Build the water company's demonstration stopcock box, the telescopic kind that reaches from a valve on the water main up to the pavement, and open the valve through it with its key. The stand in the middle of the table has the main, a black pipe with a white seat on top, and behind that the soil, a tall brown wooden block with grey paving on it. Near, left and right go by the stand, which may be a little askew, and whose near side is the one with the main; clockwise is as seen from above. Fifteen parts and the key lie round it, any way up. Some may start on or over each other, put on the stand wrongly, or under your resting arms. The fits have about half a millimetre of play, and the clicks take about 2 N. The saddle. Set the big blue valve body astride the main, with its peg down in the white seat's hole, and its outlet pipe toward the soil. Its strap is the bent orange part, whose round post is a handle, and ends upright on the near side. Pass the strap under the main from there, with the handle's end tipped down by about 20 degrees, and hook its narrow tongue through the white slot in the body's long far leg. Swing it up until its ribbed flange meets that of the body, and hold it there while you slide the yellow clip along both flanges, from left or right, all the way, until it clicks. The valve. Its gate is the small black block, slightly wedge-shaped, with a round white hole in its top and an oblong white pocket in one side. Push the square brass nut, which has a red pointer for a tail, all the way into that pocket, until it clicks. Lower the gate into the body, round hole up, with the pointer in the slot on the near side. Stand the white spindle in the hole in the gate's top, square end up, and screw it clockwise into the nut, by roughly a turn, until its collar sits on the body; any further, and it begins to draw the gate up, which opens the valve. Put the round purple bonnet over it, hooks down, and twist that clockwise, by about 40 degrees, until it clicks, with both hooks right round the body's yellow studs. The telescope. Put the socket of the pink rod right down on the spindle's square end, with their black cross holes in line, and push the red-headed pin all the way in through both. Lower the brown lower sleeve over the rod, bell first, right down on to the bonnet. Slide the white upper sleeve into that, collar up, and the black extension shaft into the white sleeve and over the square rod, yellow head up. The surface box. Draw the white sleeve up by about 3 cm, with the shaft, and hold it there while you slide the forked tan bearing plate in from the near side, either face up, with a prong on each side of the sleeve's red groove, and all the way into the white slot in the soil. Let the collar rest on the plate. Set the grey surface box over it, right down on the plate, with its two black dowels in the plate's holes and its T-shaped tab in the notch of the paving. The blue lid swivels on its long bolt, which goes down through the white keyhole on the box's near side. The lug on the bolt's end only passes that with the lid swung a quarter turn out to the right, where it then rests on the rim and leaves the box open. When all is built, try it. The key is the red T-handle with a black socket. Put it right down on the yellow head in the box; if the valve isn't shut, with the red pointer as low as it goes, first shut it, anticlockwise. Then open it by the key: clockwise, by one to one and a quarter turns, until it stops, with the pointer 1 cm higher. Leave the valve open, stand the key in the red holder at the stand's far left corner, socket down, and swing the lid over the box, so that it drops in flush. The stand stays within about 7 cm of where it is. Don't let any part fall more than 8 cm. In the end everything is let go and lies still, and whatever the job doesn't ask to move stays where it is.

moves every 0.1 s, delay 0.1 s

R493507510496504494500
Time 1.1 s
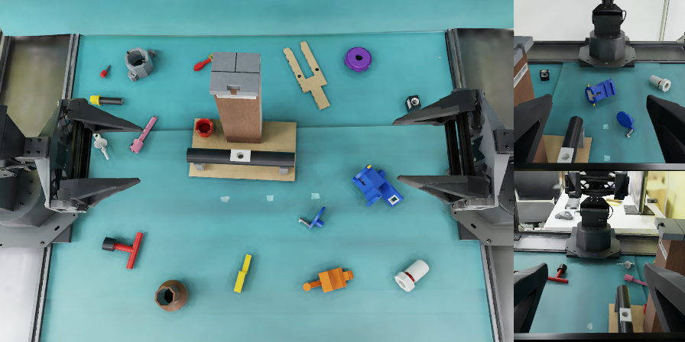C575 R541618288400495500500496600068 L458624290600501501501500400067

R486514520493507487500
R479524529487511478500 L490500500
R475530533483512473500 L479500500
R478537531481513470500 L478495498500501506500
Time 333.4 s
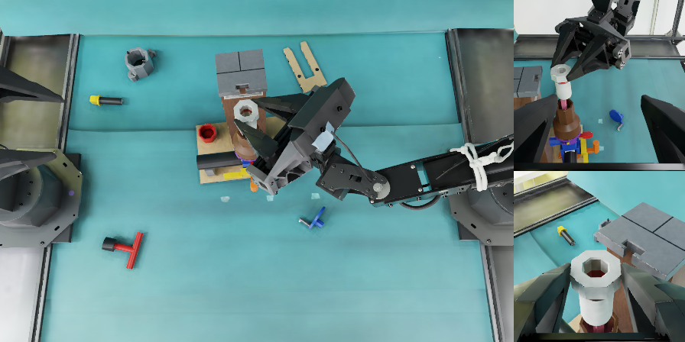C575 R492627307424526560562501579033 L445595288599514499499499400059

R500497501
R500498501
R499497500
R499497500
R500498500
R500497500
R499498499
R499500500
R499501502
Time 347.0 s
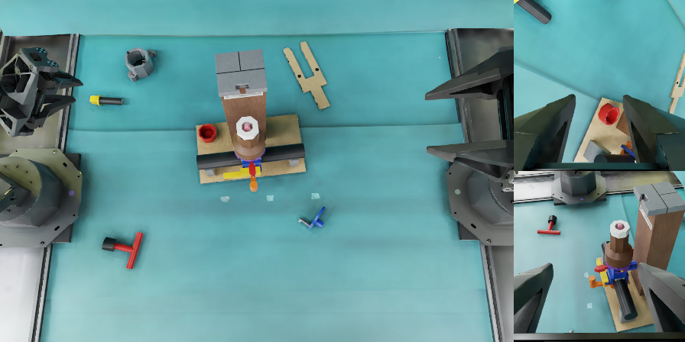C575 R547602291404528507508503600060 L416656331543578547557437552033

R518479493502494513500 L483534521470472504500
R507489495500497507500 L484534521470472504500
R499496498 L485534521470472504500
R494500500 L485534520471472503500
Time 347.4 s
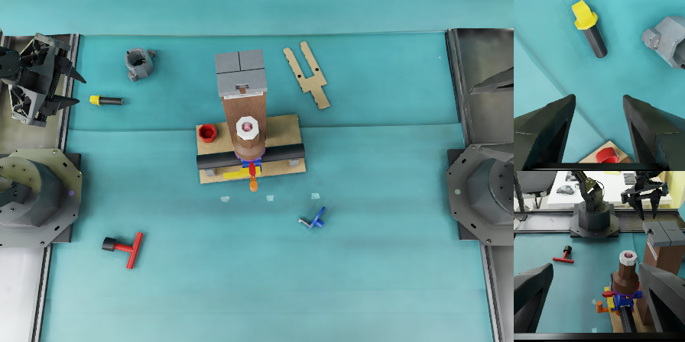C575 R555595289401514501501501600060 L410670337524594524535468588033

R493501500 L486535519472472503500
R493501500 L491530514480480502500
R494501500 L496525509489488501500
R494501500 L499512505496495500500
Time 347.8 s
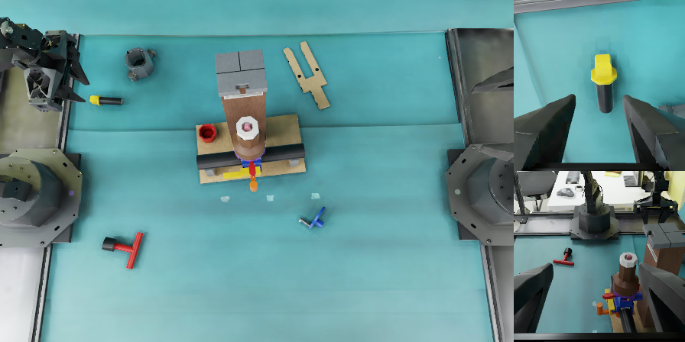C575 R554595289401513501501501600060 L406683342516599500508498600033

R496501499 L499503503499497500500
R498500499 L499497502
L499496502
L500496501
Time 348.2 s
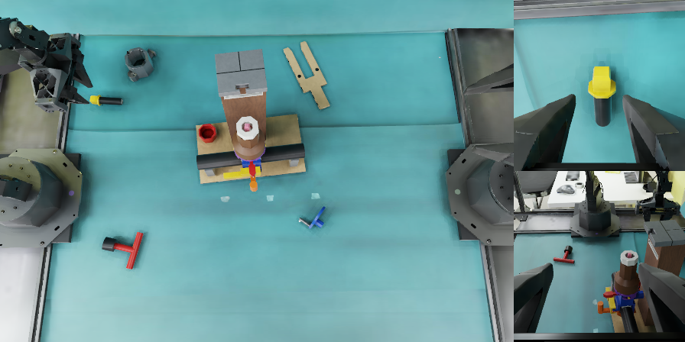C575 R553595289401514501501501600060 L406686343516599498506502600033

L500496502
L500496502
R501498500 L500497500
L500497501
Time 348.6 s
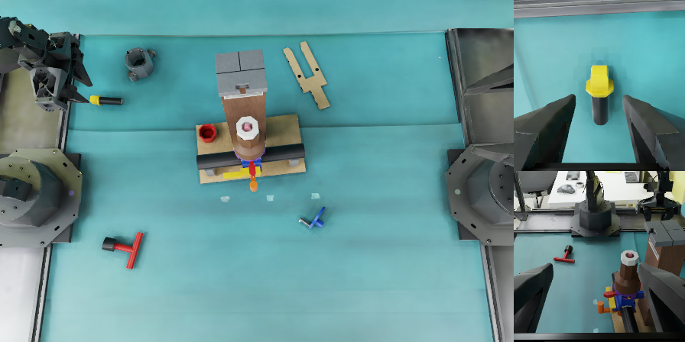C575 R553596289401514501501501600060 L406685343516599498505501600033

hold
hold
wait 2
L501509497
L503516495500501499500
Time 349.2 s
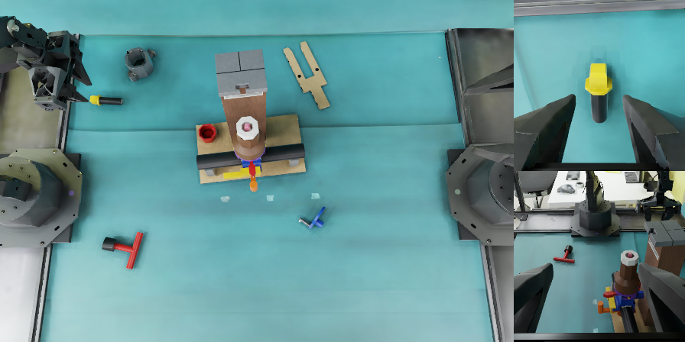C575 R553595289401514501501501600060 L406685344516599499505500600033

L502521493
L502522492498502500500
L502519492
L502517492
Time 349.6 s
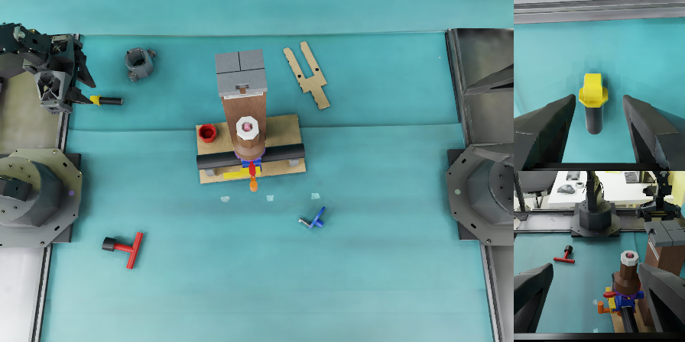C575 R553595289401514501501501600060 L407689344518598501503499600033

L502514492498502500500
L501513492
L500509493498501500500
L499505497498500500500
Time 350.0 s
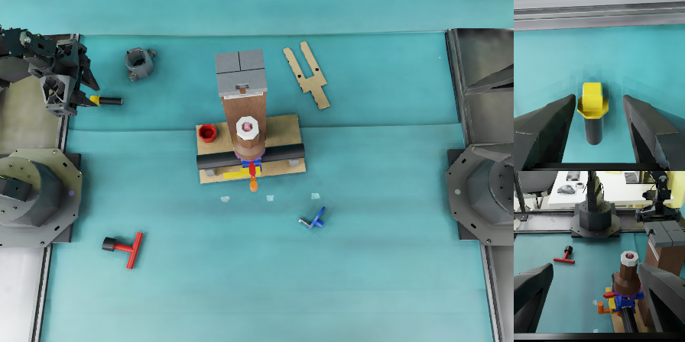C575 R553595289401514501501501600060 L407692344518598501503498600033

L499505496
L499504496
L499504496
L499504496
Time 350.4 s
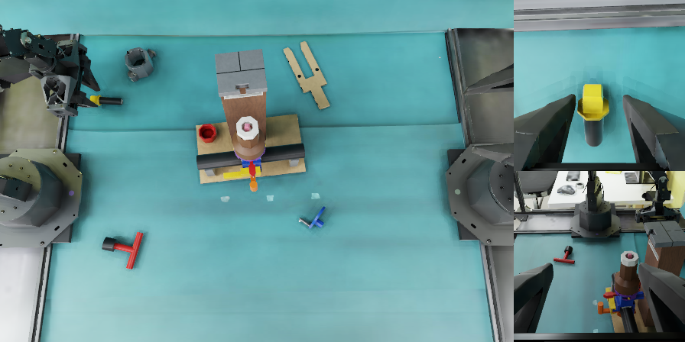C575 R553595289401514501501501600060 L407693344518598501503499600033

L499504496
L499504495
L499503496
L499502497
L499502497
L499501498
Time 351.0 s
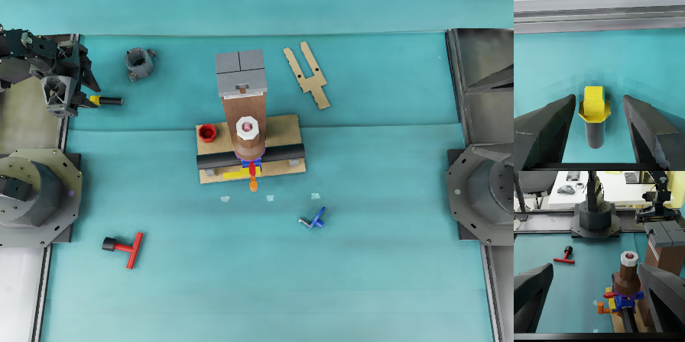C575 R553595289401514501501501600060 L407693344518598500504500600033

L499501498
hold
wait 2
L500500500500500500466
L500500500500500500466
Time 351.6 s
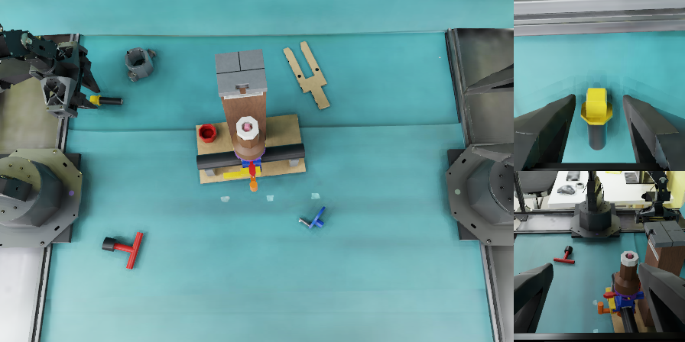C575 R553595289401514501501501600060 L407693344518598500504500600026

L500500500500500500481
L501500500500500500487
L500500500500500500487
L501500500500500500487
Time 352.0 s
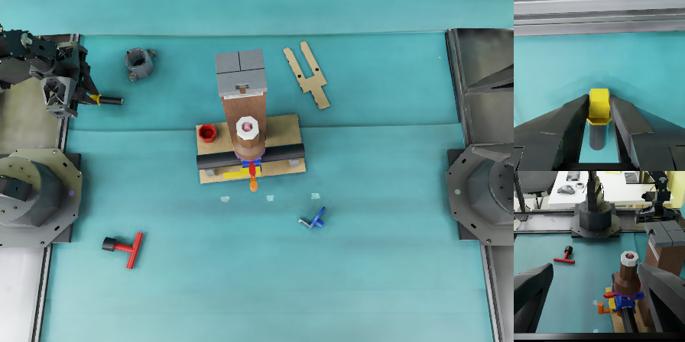C575 R553595289401514501501501600060 L407693344518598500504500600013

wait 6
L502488497501501501490
L504476495502501501490
L517465484507508506490
L530460474512514510490
L539457469517520512490
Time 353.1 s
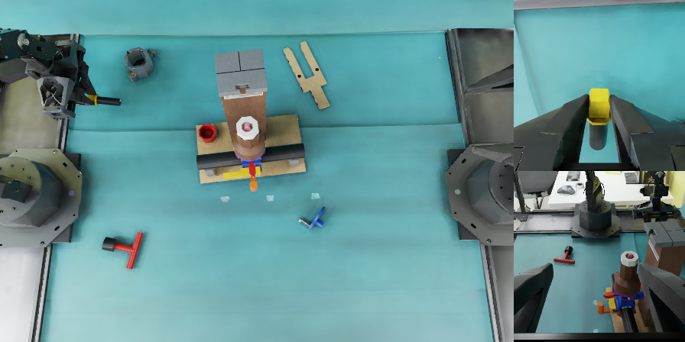C575 R553595289401514501501501600060 L410686339513599502506497600013

L539457467518521513490
L539456470519521513490
L541454474520522514490
L546451476522523514490
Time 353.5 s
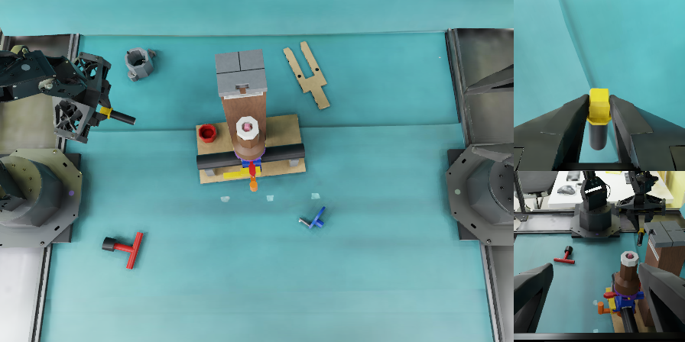C575 R553595289401514501501501600060 L423673327499598519531482593013

L550448476524524514490
L552448476524524515490
L553448477524524515490
L555449480525523515490
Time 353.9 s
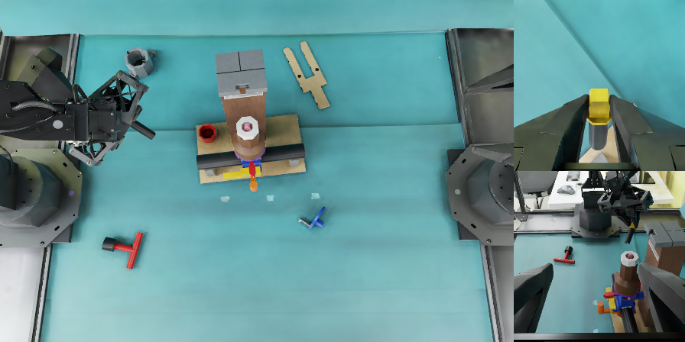C575 R553595289401514501501501600060 L440657317490588546561469573013

L556450481525523515490
L559449483525525516490
L560448485525525516490
L562448489526526515490
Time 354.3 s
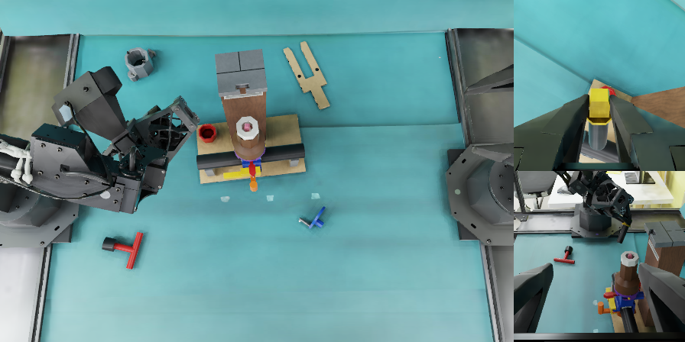C575 R553595289401514501501501600060 L460642310492569572586469540013

L562449491527526515490
L562451495526525515490
L561453497526524514490
L550463501522520511490
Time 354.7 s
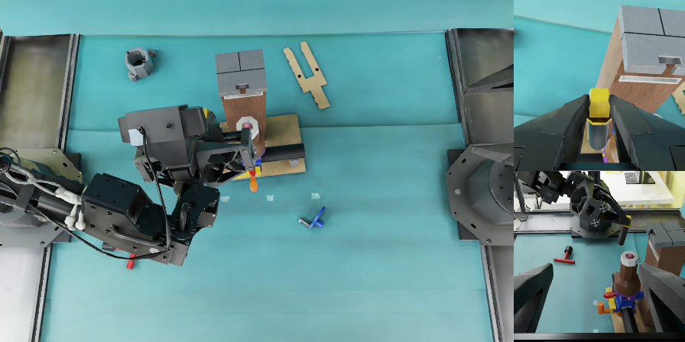C575 R553595289401514501501501600060 L481628307505544590599486501013

L539473503517516507490
L523487503510509502490
L511496502505505498490
L503498502502502497490
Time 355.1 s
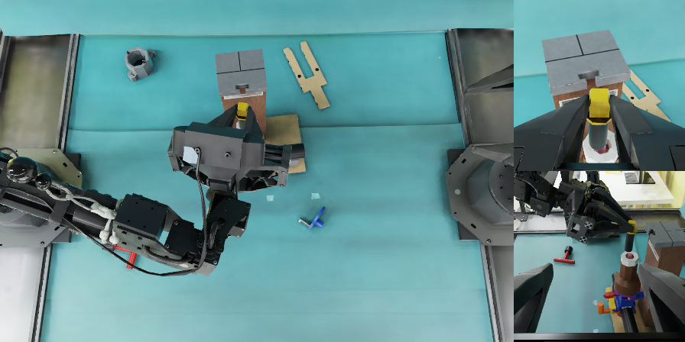C575 R553595289401514501501501600060 L493624307517529594598498482013

L501500503
L500497503
L500493503
L499493502
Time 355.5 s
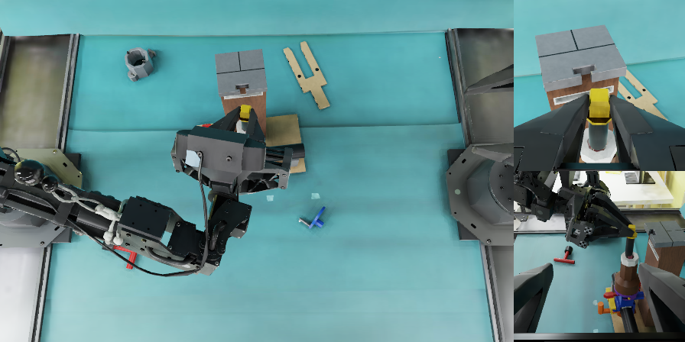C575 R553595289401514501501501600060 L494626307519528594598498481013

L499493503
L499493502
L500494503
L499494503
L499494502
L499494502
L499494501
L499495500
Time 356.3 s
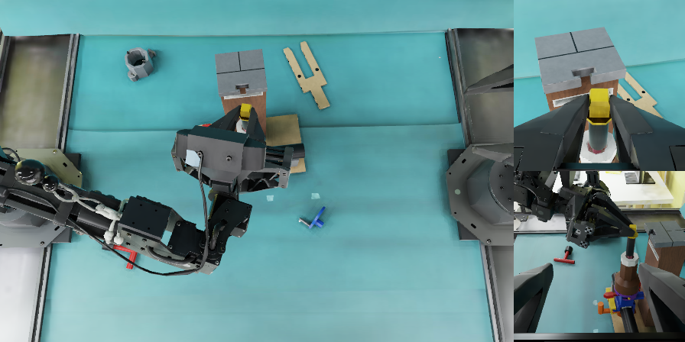C575 R553595289401514501501501600060 L494626307519527594598498481013

L499496501
L500497500
hold
hold
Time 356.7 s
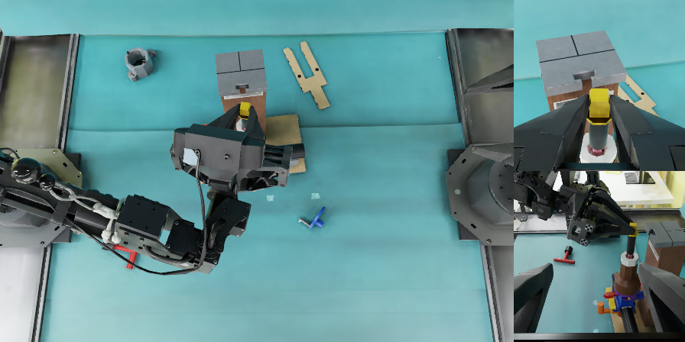C575 R553595289401514501501501600060 L494625307519527594598497481013

hold
L499500503
L499503505500499500490
L499503505
L499505503
L500505500
L500505500
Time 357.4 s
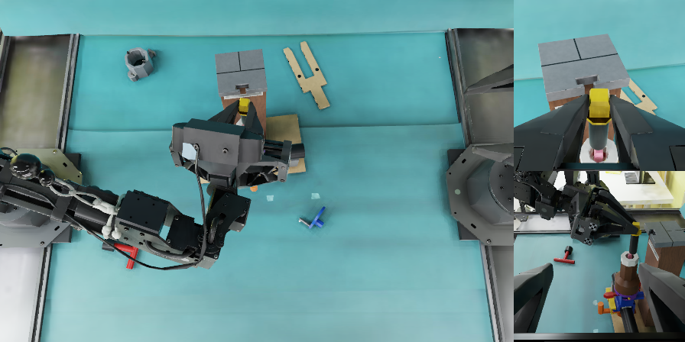C575 R553595289401514501501501600060 L493625309518527594598496482013

L500506499
L500507499
L500508499
L501508497
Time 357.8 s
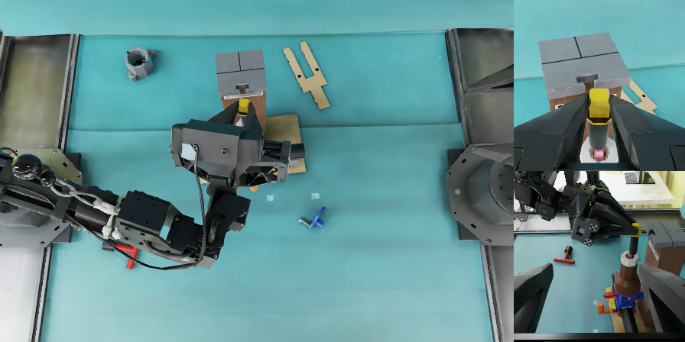C575 R553595289401514501501501600060 L493626309518527594598495482013

L501508495
L501509495
L502509495501500502490
L502512496
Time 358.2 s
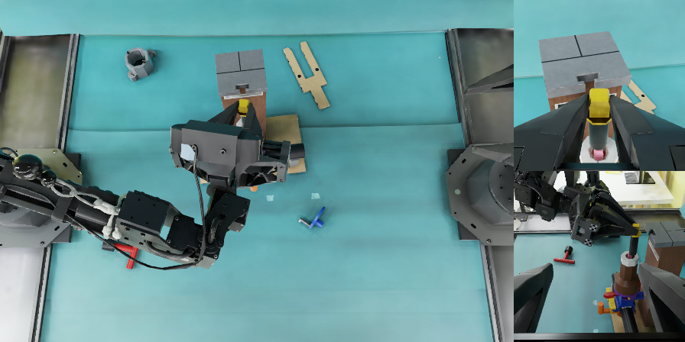C575 R553595289401514501501501600060 L493626309518527594598494482013

L502516496
L502517496
L502517495501501503490
L502521496501501504490
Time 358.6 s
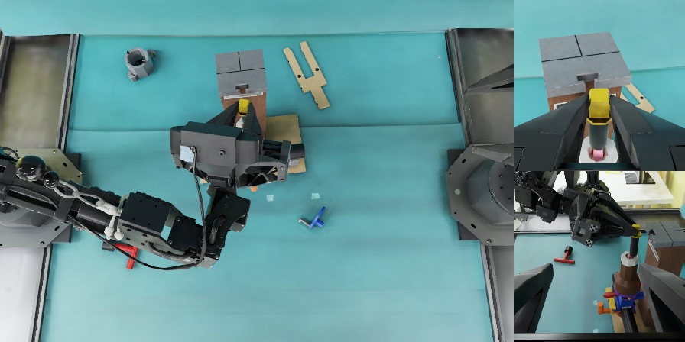C575 R553595289401514501501501600060 L493626309518526595598493483013

L502523495500501504490
L502526495500501505490
L502527495499501505490
L500500500500500500490
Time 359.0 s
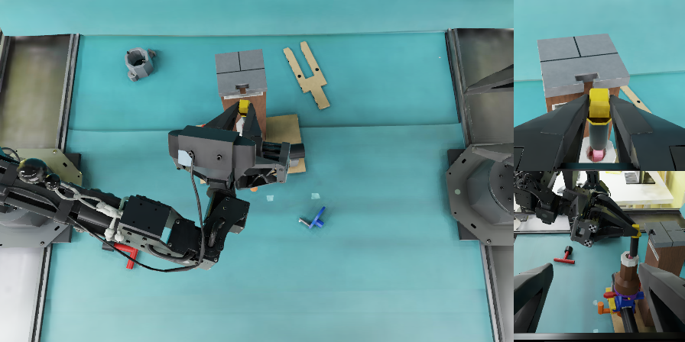C575 R553595289401514501501501600060 L493626309519524595598491482013

L500500500
L500504500
L500504500
L500499499
L500494499500500500490
L499492500
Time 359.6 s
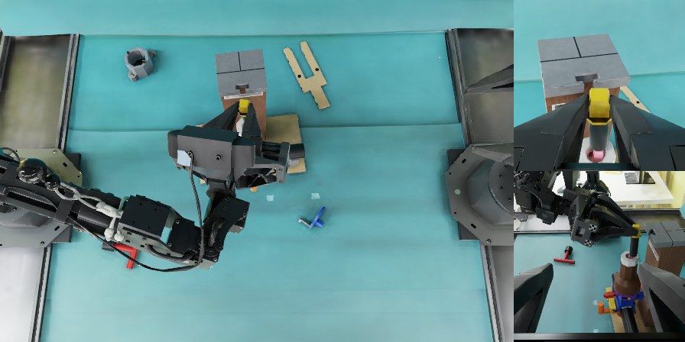C575 R553595289401514501501501600060 L493626309520524595598491482013

L500491500
L500492497499500502490
L501493495498501503490
L501497494498501505490
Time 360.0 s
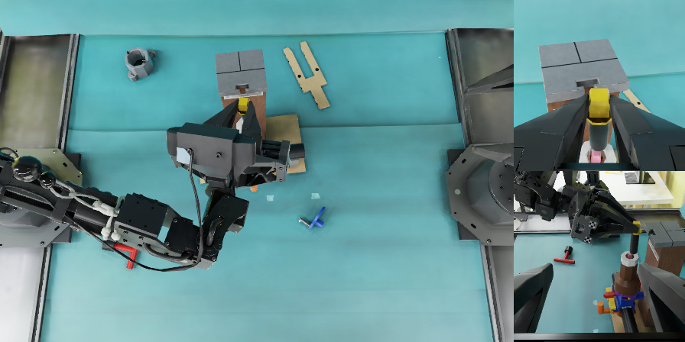C575 R553595289401514501501501600060 L493624309519524595598493482013

L502500493499501506490
L502500494499501503490
L501500496
L502502496
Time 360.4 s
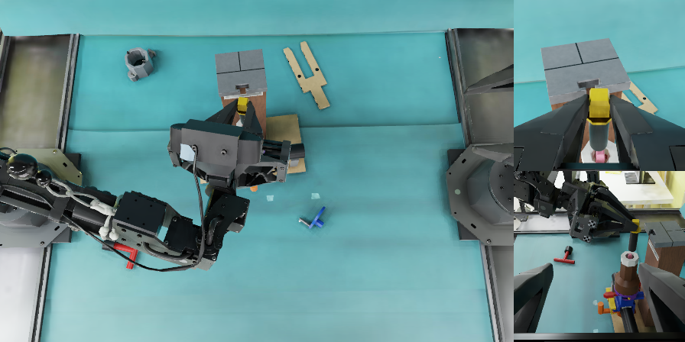C575 R553595289401514501501501600060 L493624308518527595598496482013

L502501496
L502500496
L502501496
L502501498
L501501499
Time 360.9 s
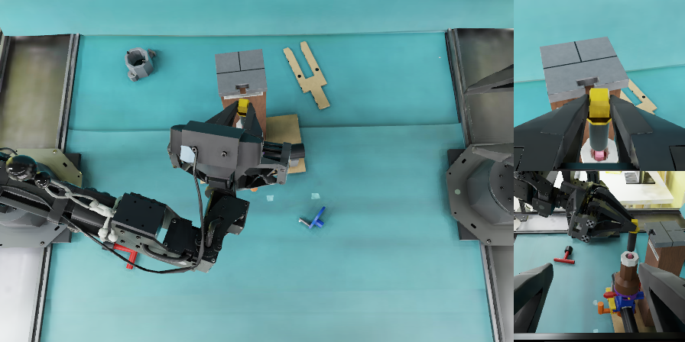C575 R553595289401514501501501600060 L493623308519527594598497481013

hold
L500502500
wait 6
L500504499502499501490
L501506498503498501490
L501505498503498500490
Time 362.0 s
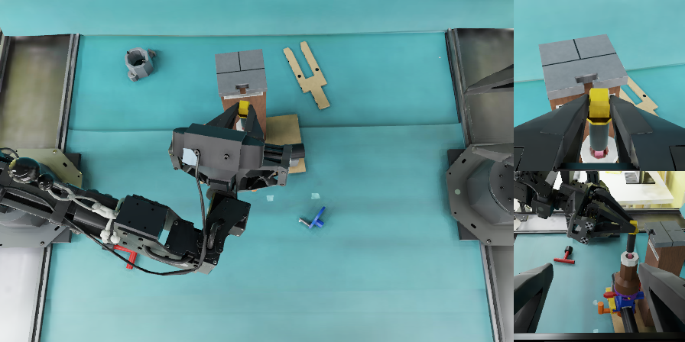C575 R553595289401514501501501600060 L493625307518526595598498482013

L501502499
L501502501
L500501501
L499498502
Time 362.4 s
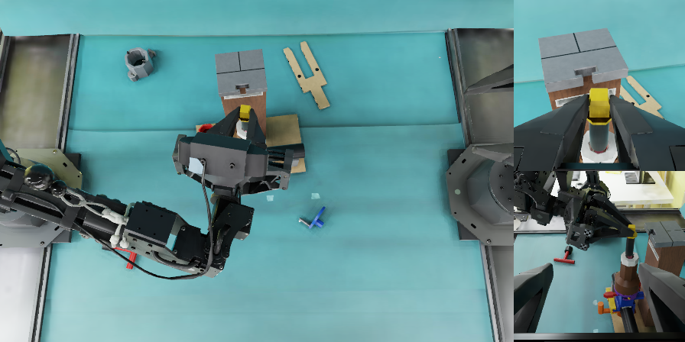C575 R553595289401514501501501600060 L494626307517525595599499483013

L500498502
L500499502
L499498502
L500498501
L500498501
L499500503
L498500505500499500490
L498501503
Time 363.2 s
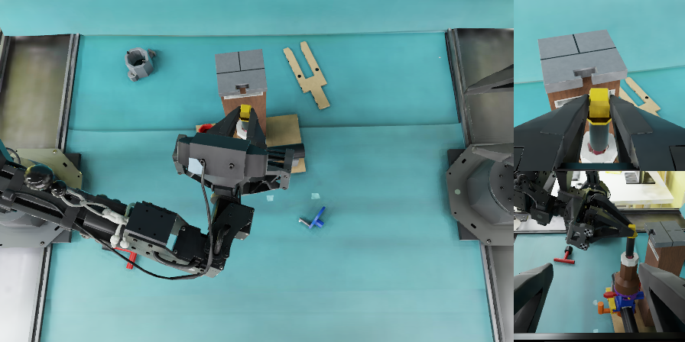C575 R553595289401514501501501600060 L494626307517524596598498483013

L498499501
L498500501
L498501501
L499502501
L499503501
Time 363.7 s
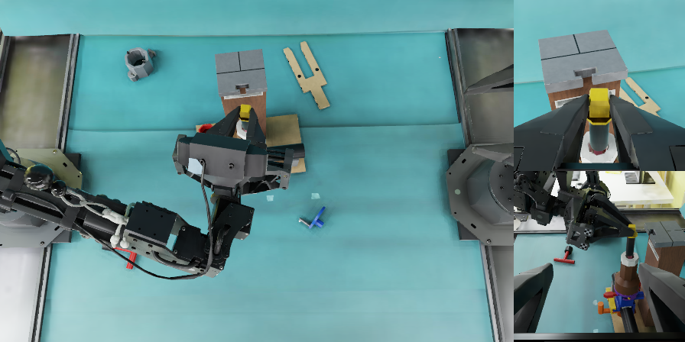C575 R553595289401514501501501600060 L494626307517524596599498483013

L499504501
L499505501499500500490
L499507502
L499507502
L498507504
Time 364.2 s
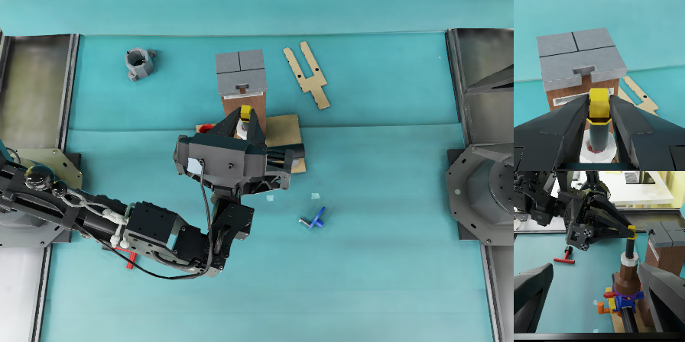C575 R553595289401514501501501600060 L494627307518525595598497483013

L497507506
L498509506
L498511505
L498513505
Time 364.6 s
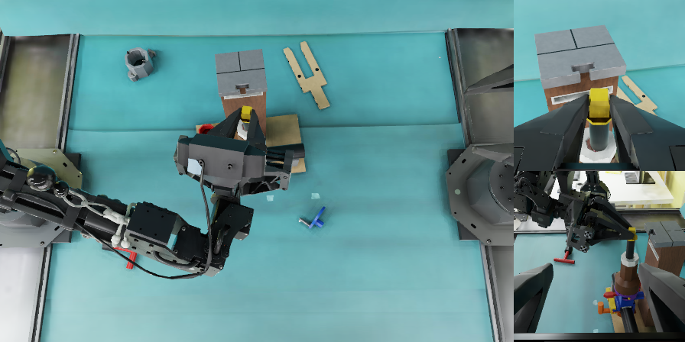C575 R553595289401514501501501600060 L494627307518524595598496482013

L498515505499499503490
L498517505499499503490
L497519505498498503490
L497522505498498504490
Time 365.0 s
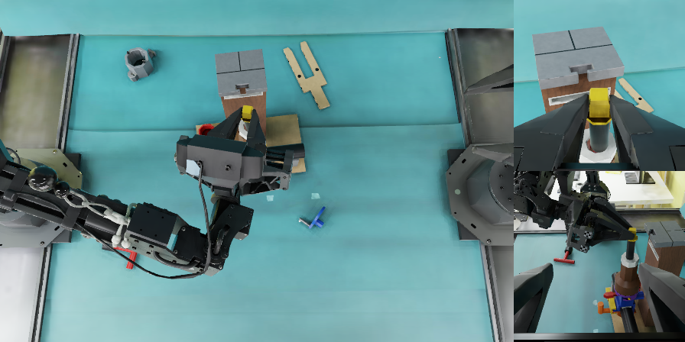C575 R553595289401514501501501600060 L494627307519523595598495482013

L497523504498498504490
L498525503498499505490
L500500500500500500490
L500500500
